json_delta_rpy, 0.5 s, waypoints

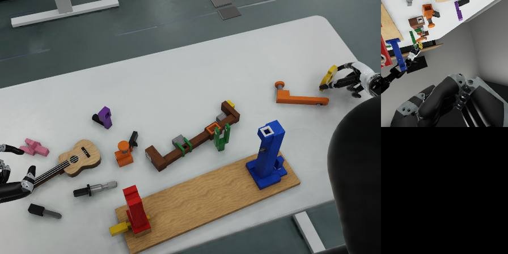R 603 -377 39, 68 64 -35, 60 -76 -23, 88, tips -47 102 183, -42 204 190, -52 124 145, -72 130 134, -91 136 124. L 432 362 214, 50 -85 -15, 85 45 28, 29, tips 51 111 185, 55 177 196, 55 125 144, 76 130 135, 96 133 126. Camera -14 172 858, 56 -15 -82, -26 -97 0

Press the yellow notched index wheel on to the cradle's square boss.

{"right": {"position": {"x": -0.1, "y": 0.1, "z": -0.2}, "rotation": {"roll": 0.0, "pitch": -0.2, "yaw": 0.0}, "grip": 0.33, "thumb": {"thumb_x": -0.1, "thumb_y": 4.7, "thumb_z": -0.3}, "index": {"index_x": -3.6, "index_y": -7.5, "index_z": 3.4}}, "left": {"position": {"x": 0.0, "y": -0.1, "z": 0.1}, "rotation": {"roll": 0.1, "pitch": 0.0, "yaw": 0.0}, "grip": 0.36, "index": {"index_x": 0.0, "index_y": -0.4, "index_z": 0.0}}}
